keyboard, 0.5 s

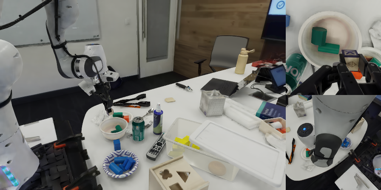R -190 487 830, 10 100 1, -57 5 82, 28. Camera 628, 0 44 90, 100 1 0

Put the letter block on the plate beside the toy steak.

> d28 f5 w73 i8 q38 l6 x28
